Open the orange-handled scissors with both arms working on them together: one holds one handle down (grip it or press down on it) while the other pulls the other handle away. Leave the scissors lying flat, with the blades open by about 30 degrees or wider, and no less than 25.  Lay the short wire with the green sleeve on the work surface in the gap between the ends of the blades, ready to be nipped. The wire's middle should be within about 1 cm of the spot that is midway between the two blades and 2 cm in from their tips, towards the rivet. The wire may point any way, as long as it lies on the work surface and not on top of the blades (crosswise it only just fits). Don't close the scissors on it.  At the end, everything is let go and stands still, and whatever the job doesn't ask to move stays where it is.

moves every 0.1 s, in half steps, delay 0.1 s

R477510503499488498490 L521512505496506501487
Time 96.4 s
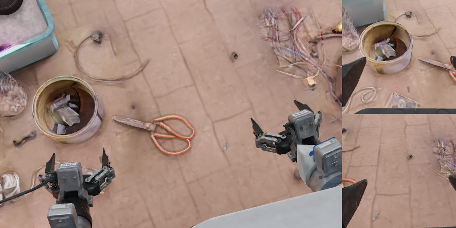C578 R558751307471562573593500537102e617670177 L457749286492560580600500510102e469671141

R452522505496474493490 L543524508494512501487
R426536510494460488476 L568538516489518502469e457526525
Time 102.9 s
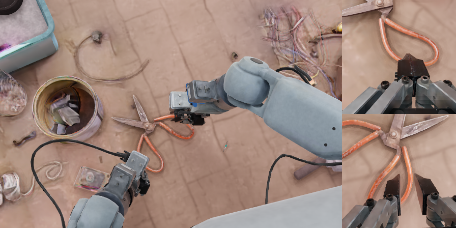C578 R506797310450586495489499599019e609696264 L490795284526584548588500453000e441690171

R548482472502452499500 L493412511
R556486470502448500500 L490404508508492500500
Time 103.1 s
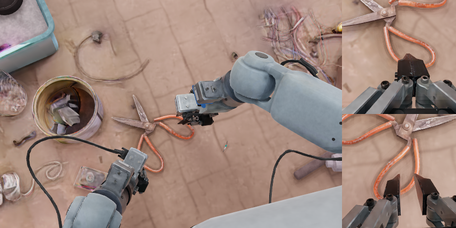C578 R510796308452587488474499597019e612693267 L489787284525584547588500453000e440689170

R556488472502448500500 L488402507515482497500
R561496469500450498500 L482408496515476495500
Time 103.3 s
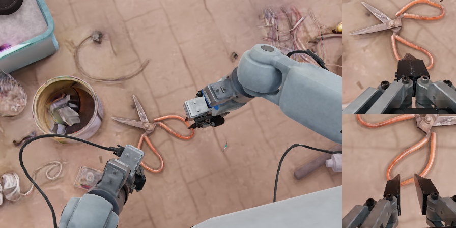C578 R516794304455587480456498590019e615690271 L487778285523583551590501457000e439686166

R559496468500450498500 L474408496515474495500
R561498469502450499500 L465414490517474496525
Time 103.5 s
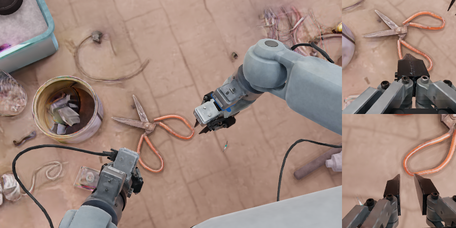C578 R523794301459587472441498580019e617688273 L485770285520579557594502465000e442682159

R560498471502450499500 L458418488517474496525e514444438
R554502469500454498500 L449440482513476497540e508444446
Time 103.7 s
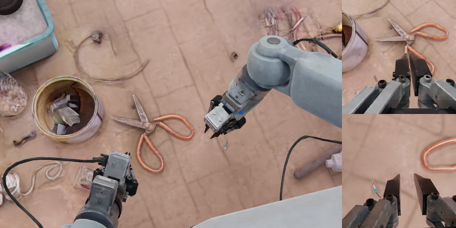C578 R529794297466588466427498568019e618686276 L481761284515575564597503474012e444677152

R547502474500458498500 L442452485513478499531
R535506481500468498500 L450474484510482500532
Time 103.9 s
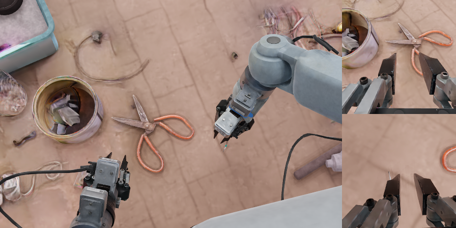C578 R535795294472588462417498556019e618684278 L475755282510572569598503482035e445672147

R523508489500476500500 L461488489506488499519
R510506494500488500500 L479496495502494499510
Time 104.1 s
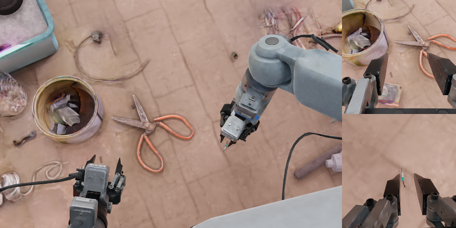C578 R539795293477588459412499547019e618684279 L471753281507570571599503488055e446668144

L490500500
R494498499 L500500500
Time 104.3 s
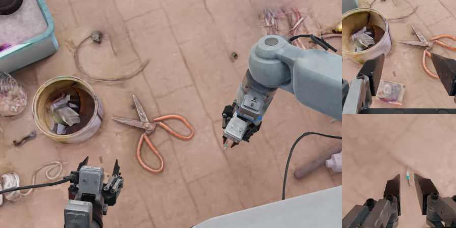C578 R540796292478588459410499544019e618683279 L469753280506569572599503489060e447667143

R494496499
R494496499
R494498499
R496498499
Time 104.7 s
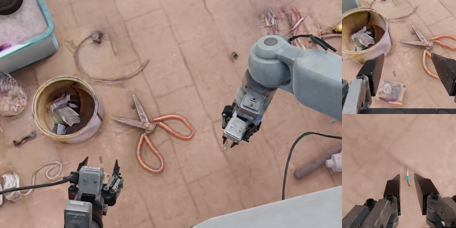C578 R540796292478588458410499544019e618683279 L469753280506569572599503490061e447667143

hold
hold
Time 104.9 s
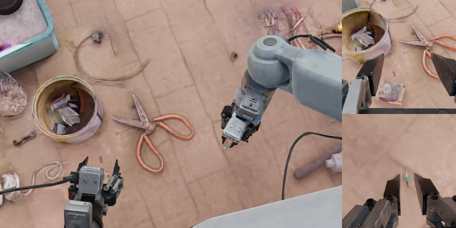C578 R539796292478588458410499544019e618684279 L469753280506569572599503490061e447667143

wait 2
R500510500
R501520502
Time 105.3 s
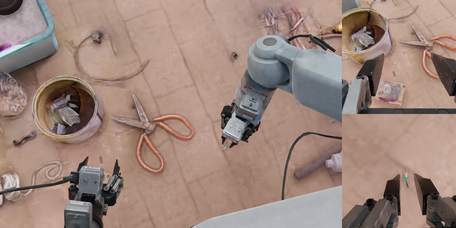C578 R539796292478588458410499544019e617684279 L469753280506569572599503490061e447667143

R501526502
R502526500
